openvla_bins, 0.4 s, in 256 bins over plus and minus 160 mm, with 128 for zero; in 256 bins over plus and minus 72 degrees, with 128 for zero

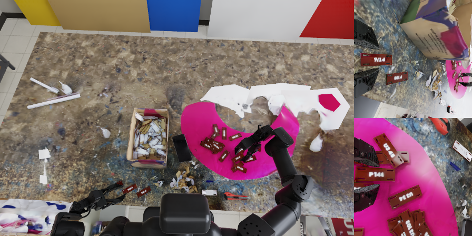R 363 228 1286, -32 63 70, -51 -74 43, 36. L -291 394 1185, 71 -12 69, 48 80 -36, 38. Camera 1280, 0 -41 -91

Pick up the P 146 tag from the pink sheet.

128 131 128 136 126 133 38 127 125 120 128 128 128 105
